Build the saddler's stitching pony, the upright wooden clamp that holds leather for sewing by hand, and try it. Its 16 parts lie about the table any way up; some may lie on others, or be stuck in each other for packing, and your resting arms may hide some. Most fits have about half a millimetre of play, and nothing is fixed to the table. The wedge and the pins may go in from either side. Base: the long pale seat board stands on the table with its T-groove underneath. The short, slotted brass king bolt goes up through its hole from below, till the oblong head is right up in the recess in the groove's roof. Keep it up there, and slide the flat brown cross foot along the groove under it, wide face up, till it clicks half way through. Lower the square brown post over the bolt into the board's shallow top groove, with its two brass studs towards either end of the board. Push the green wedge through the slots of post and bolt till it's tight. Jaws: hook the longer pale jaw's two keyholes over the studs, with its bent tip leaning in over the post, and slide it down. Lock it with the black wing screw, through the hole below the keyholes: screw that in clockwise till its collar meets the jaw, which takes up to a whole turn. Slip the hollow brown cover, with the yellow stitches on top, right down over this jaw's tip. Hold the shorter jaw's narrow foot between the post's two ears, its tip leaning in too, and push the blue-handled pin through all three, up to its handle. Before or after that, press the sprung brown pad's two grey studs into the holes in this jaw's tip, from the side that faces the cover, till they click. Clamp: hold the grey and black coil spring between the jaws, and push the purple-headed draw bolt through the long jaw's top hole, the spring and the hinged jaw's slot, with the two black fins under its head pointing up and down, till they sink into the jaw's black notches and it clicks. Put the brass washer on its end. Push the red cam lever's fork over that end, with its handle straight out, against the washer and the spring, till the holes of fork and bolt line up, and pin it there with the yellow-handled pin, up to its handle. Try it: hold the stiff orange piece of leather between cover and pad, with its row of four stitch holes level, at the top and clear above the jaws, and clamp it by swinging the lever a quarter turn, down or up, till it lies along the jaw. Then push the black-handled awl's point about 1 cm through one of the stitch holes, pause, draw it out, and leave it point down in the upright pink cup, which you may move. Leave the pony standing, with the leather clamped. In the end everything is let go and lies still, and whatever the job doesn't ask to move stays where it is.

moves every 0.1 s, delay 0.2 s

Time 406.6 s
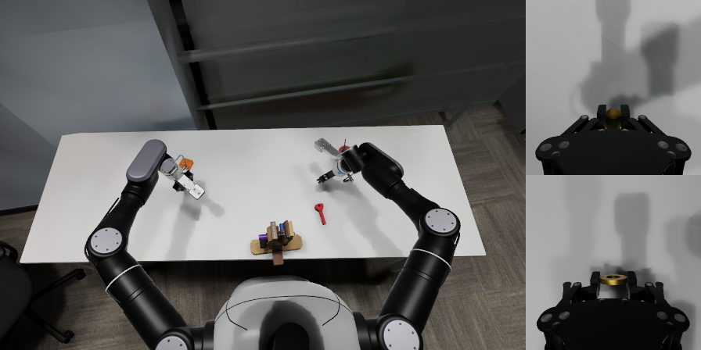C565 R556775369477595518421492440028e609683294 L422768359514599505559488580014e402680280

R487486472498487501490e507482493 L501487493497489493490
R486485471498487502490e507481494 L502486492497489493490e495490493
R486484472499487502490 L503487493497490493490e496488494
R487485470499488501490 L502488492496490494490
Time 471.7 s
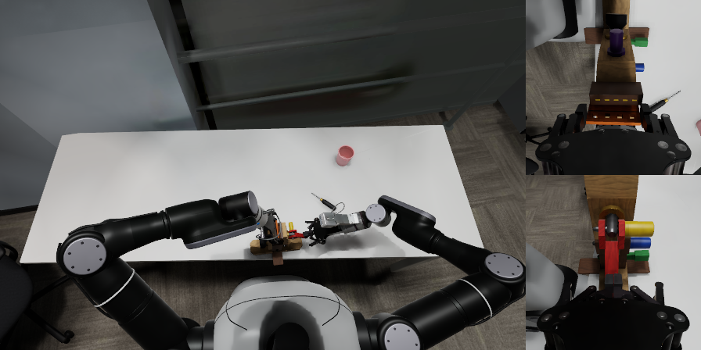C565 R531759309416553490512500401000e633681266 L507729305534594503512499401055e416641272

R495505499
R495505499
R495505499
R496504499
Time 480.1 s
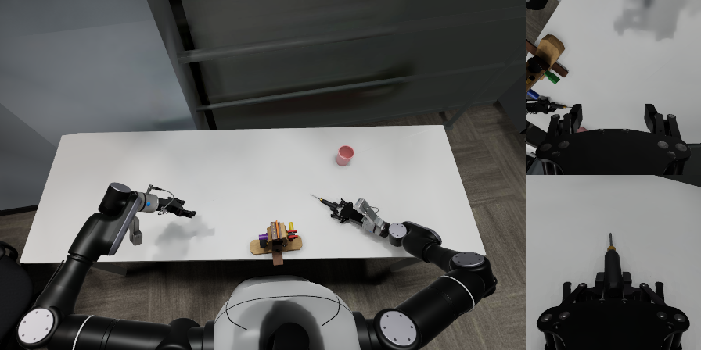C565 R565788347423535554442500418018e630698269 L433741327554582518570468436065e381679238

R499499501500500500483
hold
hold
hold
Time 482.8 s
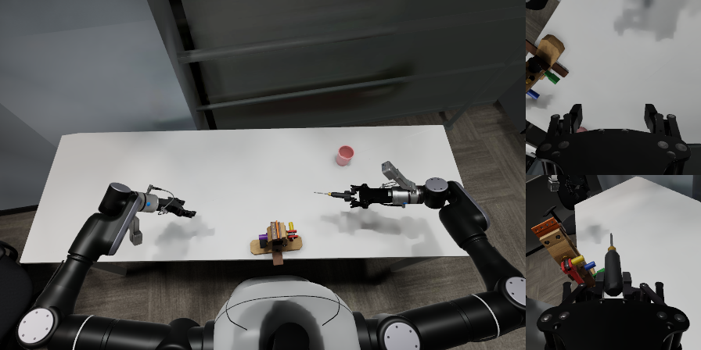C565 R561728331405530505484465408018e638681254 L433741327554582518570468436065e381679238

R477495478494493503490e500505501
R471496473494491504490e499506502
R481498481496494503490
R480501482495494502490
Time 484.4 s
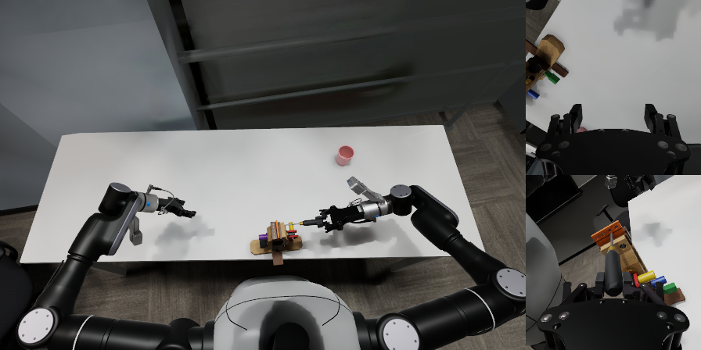C565 R538728311404521480507451413018e637683259 L433741327554582518570468436065e381679238

R492502497
R494501497
R497501498
hold
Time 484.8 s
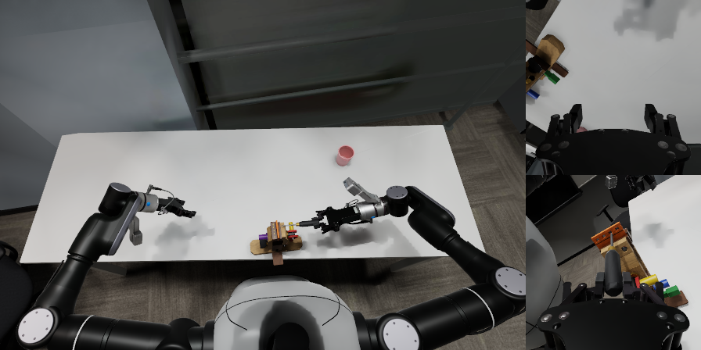C565 R535728310404521480507451413018e636684259 L433741327554582518570468436065e381679238

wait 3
R499502500
R499502500
R499502500500499500490
R498501500
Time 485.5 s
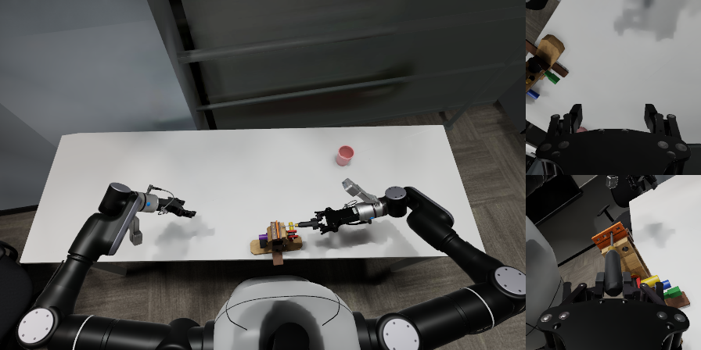C565 R535729310404521480507450414018e636684260 L433741327554582518570468436065e381679238

R498500499
R497500499
R495500499
R495500498
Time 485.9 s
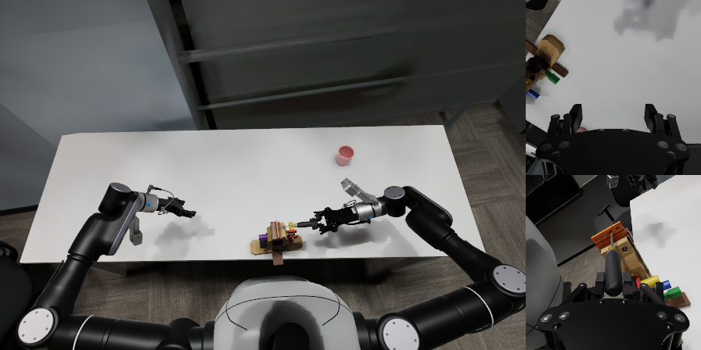C565 R534729310404521479508450414018e636684260 L433741327554582518570468436065e381679238

R495500498
R495499499
R495499499
R495500499
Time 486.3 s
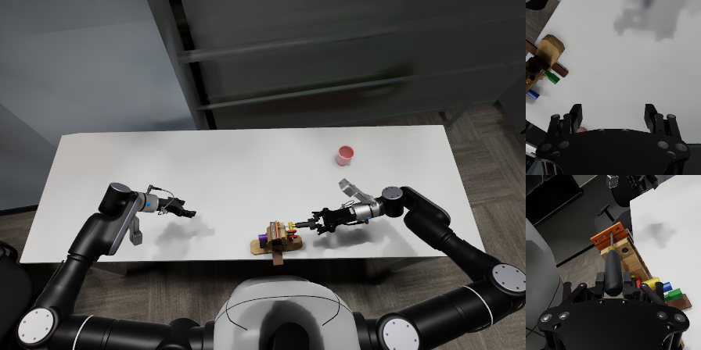C565 R532729310404521479508450414018e636684261 L433741327554582518570468436065e381679238

R495500499
R500500500
R500500500
hold
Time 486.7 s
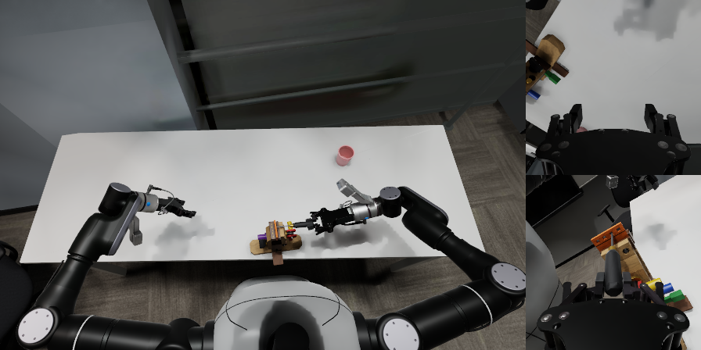C565 R531729310404521479508450414018e635684262 L433741327554582518570468436065e381679238

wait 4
R499499500
R498499500
R497499500
R497499500
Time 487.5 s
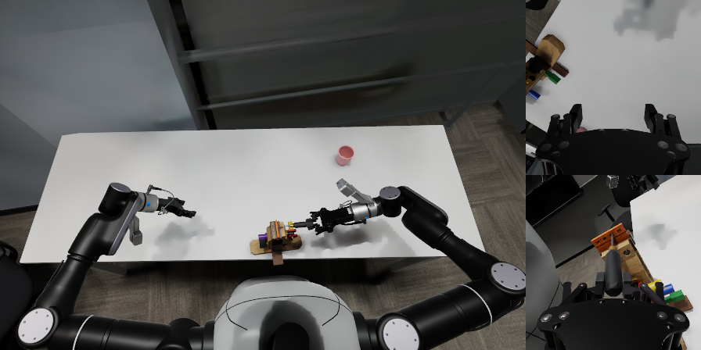C565 R531729310404521479508450414018e635684262 L433741327554582518570468436065e381679238

R497499500
R497500500
R497500500
R498500500
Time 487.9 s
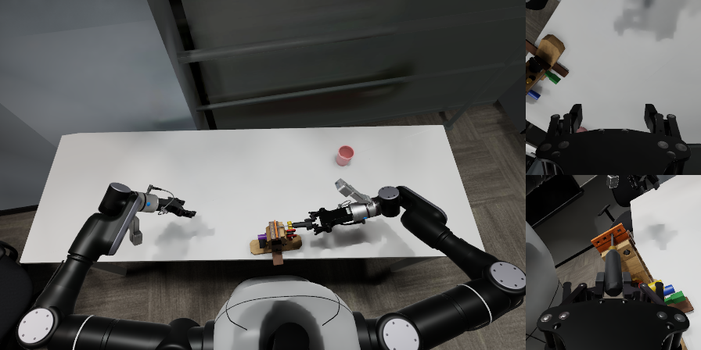C565 R530729310404521479508450414018e635684262 L433741327554582518570468436065e381679238

hold
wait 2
R500499499
R500498499
R499498499
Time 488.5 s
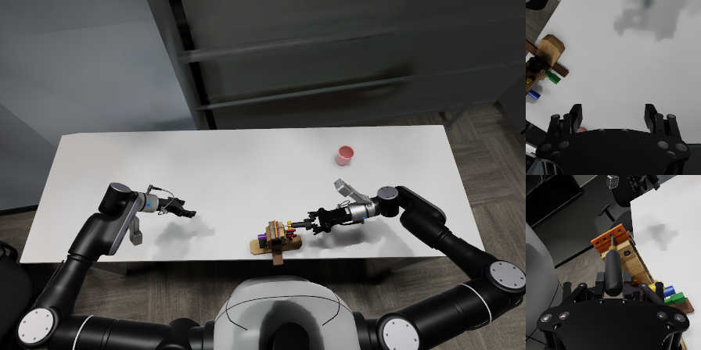C565 R529729309404521479508450414018e635684262 L433741327554582518570468436065e381679238

R498499500
hold
hold
hold
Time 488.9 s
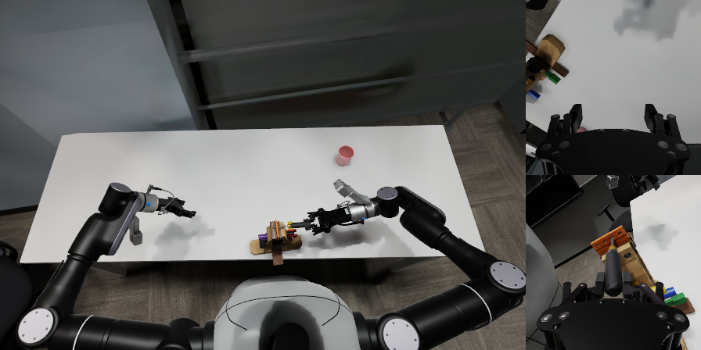C565 R529729309404521479508450414018e635684262 L433741327554582518570468436065e381679238

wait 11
R502500500
R504500500
R507500501
R508500501
R509501501
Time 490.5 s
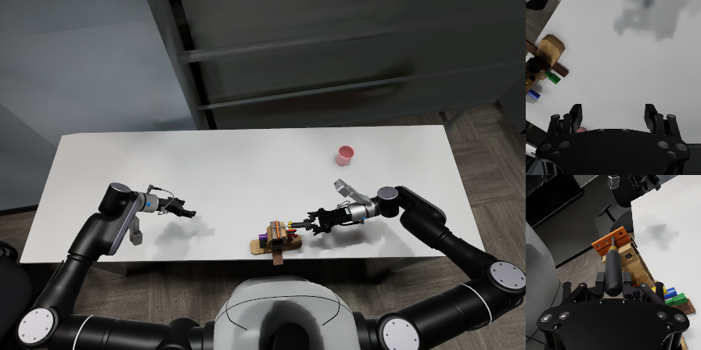C565 R530729309404520479508450414018e635684262 L433741327554582518570468436065e381679238

R510501501
R508501502
R507501502
R508501501
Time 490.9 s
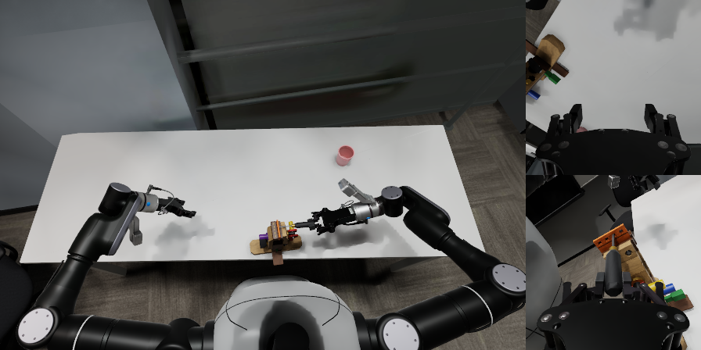C565 R533729310404520479508450414018e636684261 L433741327554582518570468436065e381679238

R509502501
R507502501
R504503500
R502502500
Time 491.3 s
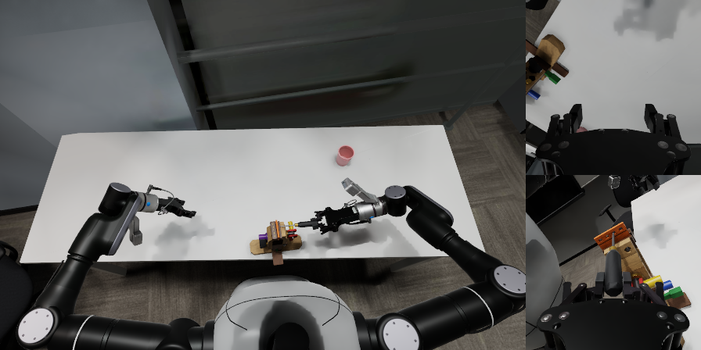C565 R535728310404520479509450414018e636684260 L433741327554582518570468436065e381679238

R502502500
R502502500
R502503500
R501502500
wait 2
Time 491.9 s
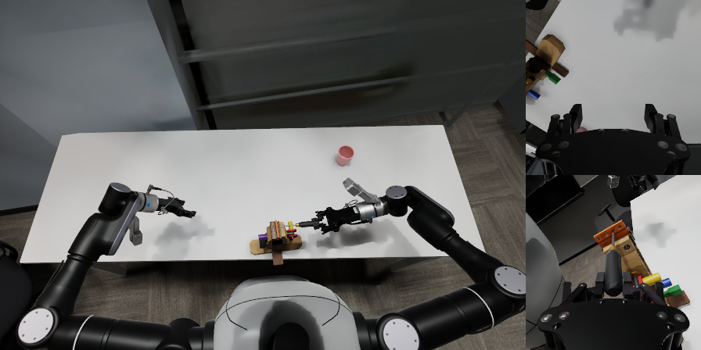C565 R536729310404521479508450414018e636683259 L433741327554582518570468436065e381679238

hold
R509497505503501496490
R518494510506502493490
R518488517510502489490
R513488520512501486490
R511486524514500485490
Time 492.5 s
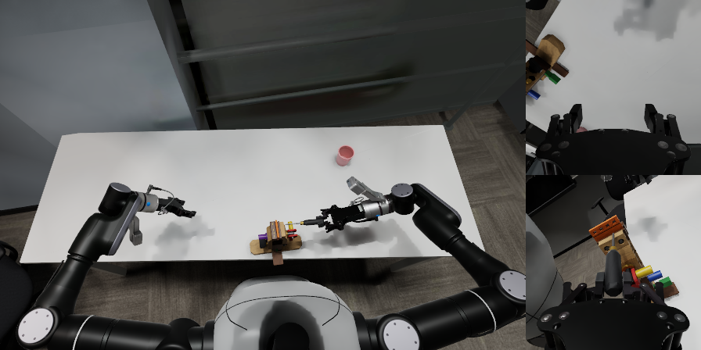C565 R542728314408535483501458409018e637682257 L433741327554582518570468436065e381679238

R512487526514500485490
R514488531514500485490
R515489534513499484490
R509492521508499491490
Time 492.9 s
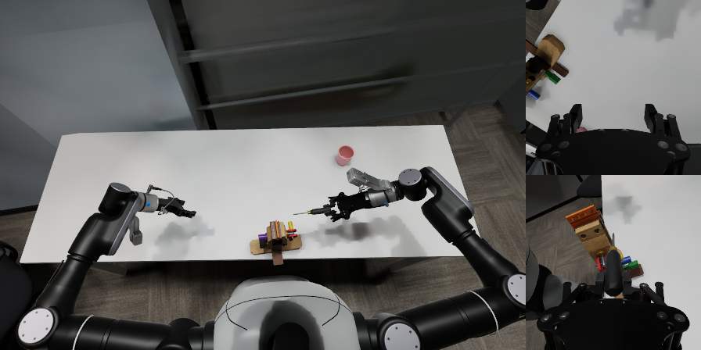C565 R547725323417554491494474404018e637679258 L433741327554582518570468436065e381679238

R509493521507499492490
R514497527508499488490
R510494525507499490490
R511494525507498491490
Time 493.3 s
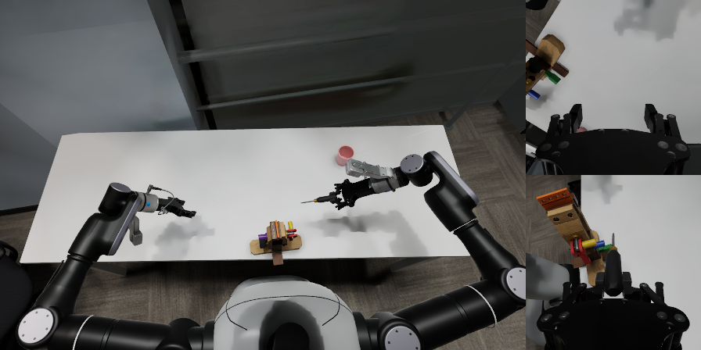C565 R553724335428569497492488401018e634676263 L433741327554582518570468436065e381679238

R515498529508498488490
R512497526507499490490
R512499526506498490490
R515501530507497487490
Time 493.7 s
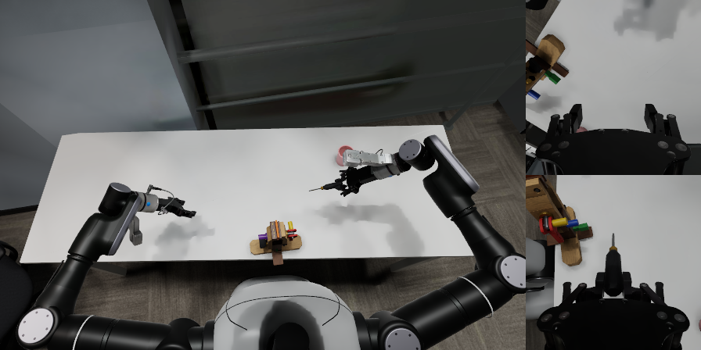C565 R558723344438578503493498400018e631673269 L433741327554582518570468436065e381679238

R513500526506498489490
R513500526506498489490
R516503530506497487490
R512502526505497489490e484483516
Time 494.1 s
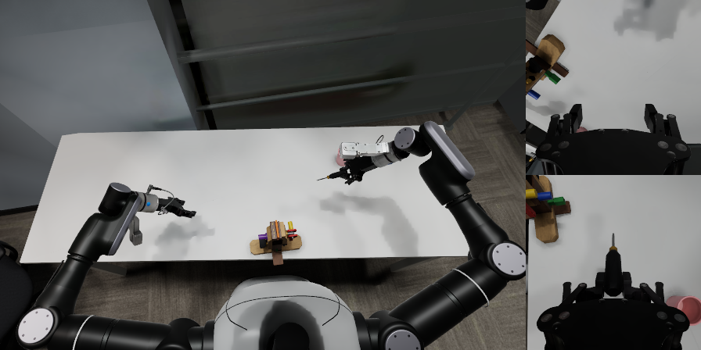C565 R564724355451587508497508400018e626669275 L433741327554582518570468436065e381679238

R513504526505497489490e483482515
R518505531506497486490
R514504526505498488490
R513506525505497488490
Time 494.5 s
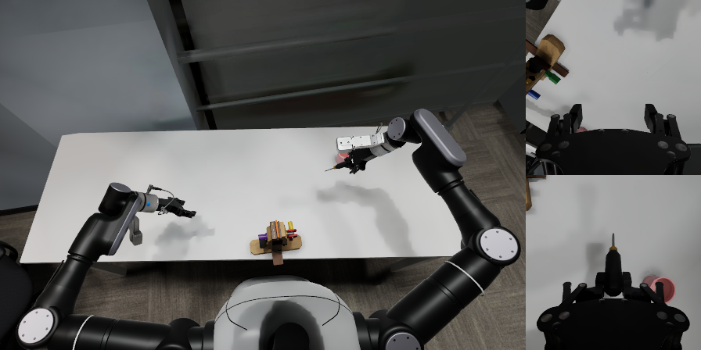C565 R571727367469594514505516401018e619664283 L433741327554582518570468436065e381679238

R515508529505496485490
R510507522504497489490e480488514
R510509521504497488490e479488513
R518511527505496483490
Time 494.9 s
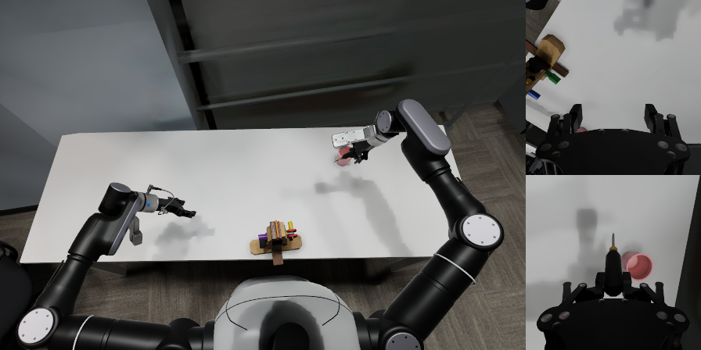C565 R574729376482597519512521403018e612662288 L433741327554582518570468436065e381679238

R515514527504495481490
R512516522503496482490
R506511513502497489490
R504510510502497491490
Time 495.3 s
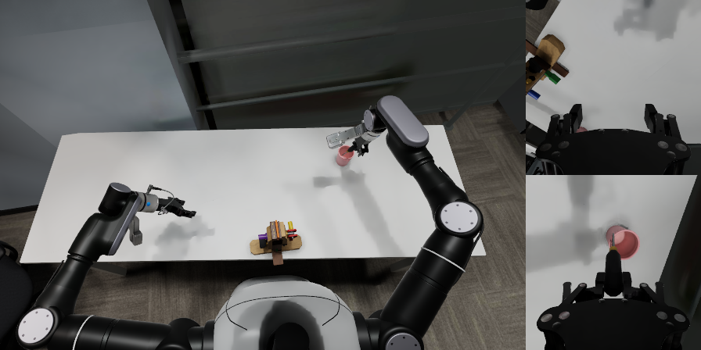C565 R581735387507597525524523406018e603660294 L433741327554582518570468436065e381679238

R506510511502497490490e484499508
R503511509501497490490e482500509
R504508507501498491490
R502507505501499495490
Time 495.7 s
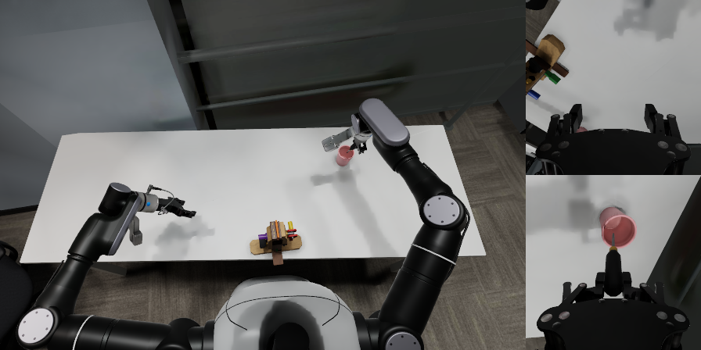C565 R583738390517595528530522407018e598660297 L433741327554582518570468436065e381679238

R500508503
R501507502
R500507502500500499490
R500507502
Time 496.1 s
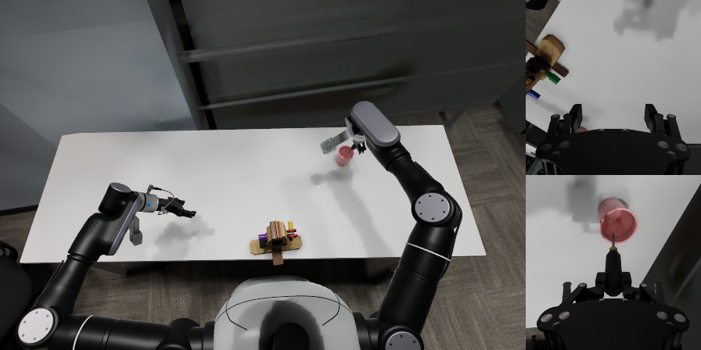C565 R584741391521594528531521407018e595661298 L433741327554582518570468436065e381679238

R499505502
R499502501
R499500501
hold
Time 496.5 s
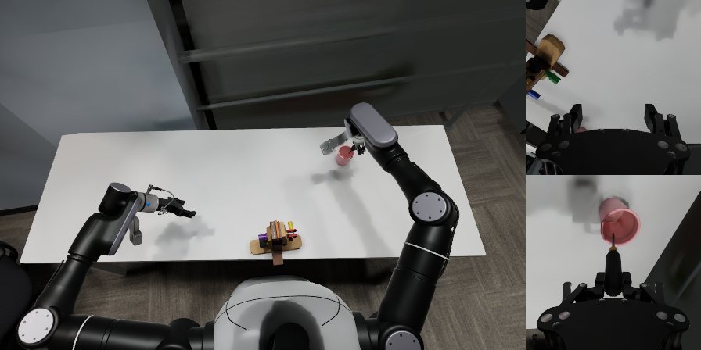C565 R584743392522593528531521407018e594663299 L433741327554582518570468436065e381679238

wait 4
R499510502
R499519503499499500490
R500527504
R500529505
R500519502
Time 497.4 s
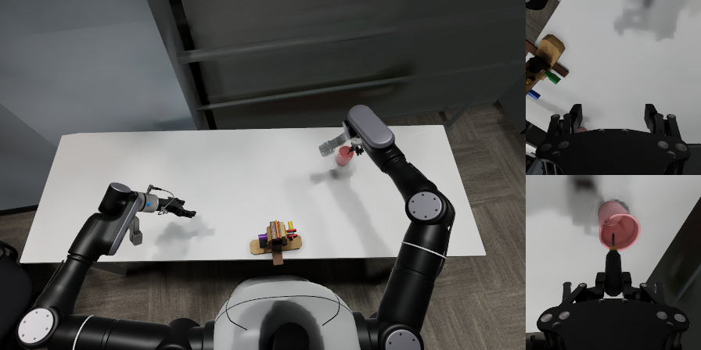C565 R584750393522593528532520408018e593666300 L433741327554582518570468436065e381679238

R500516502
R500516505
R499519503
R499512501
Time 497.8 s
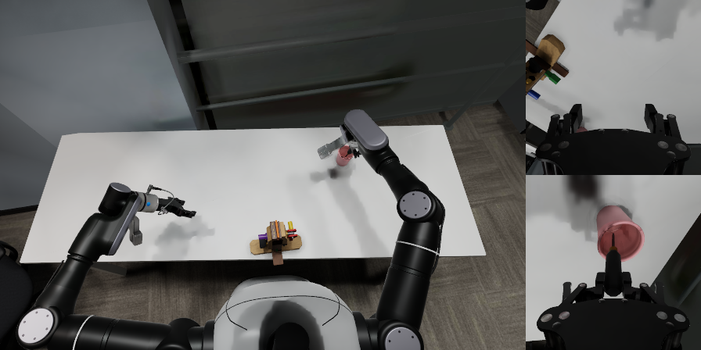C565 R584757395522593528532520408018e591671302 L433741327554582518570468436065e381679238

R499509501e500511502
R499508502e499512502
R499510501
R500508501
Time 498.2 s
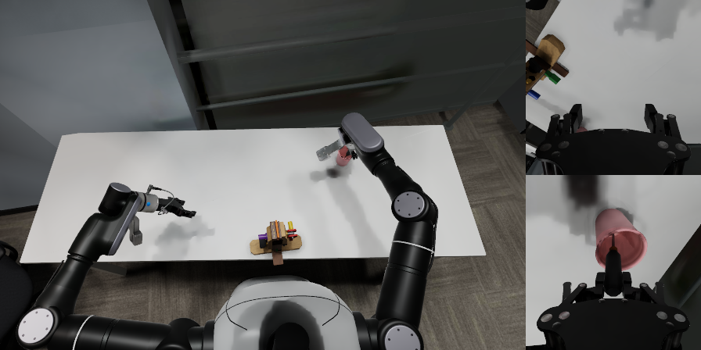C565 R584761395522593528533520408018e589674303 L433741327554582518570468436065e381679238

R499508502
R499508502
R499508502
R499504501
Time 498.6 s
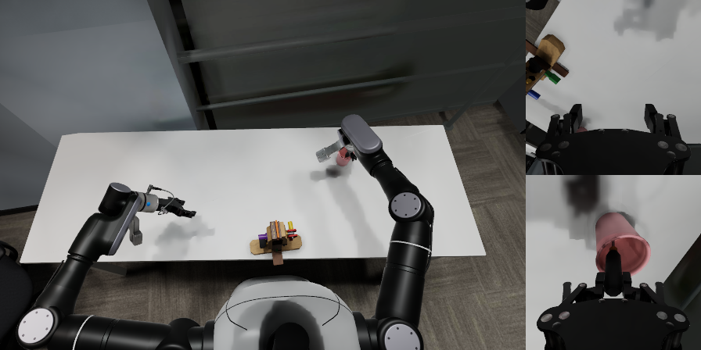C565 R584764396522593528532520407018e589677304 L433741327554582518570468436065e381679238

hold
hold
hold
hold
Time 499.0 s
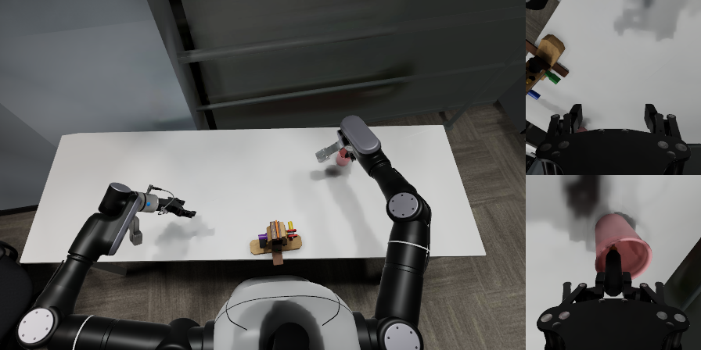C565 R584765396522594528532520408018e588678304 L433741327554582518570468436065e381679238

hold
R499500500500500500516
R500500500500500500516
R500500500500500500514
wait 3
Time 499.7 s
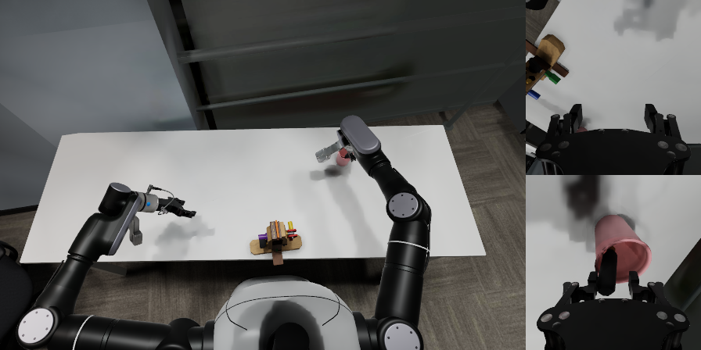C565 R584765396522594528532520408033e589677304 L433741327554582518570468436065e381679238

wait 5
R498489497
R497477494
R497469494
R497469493
R497470493
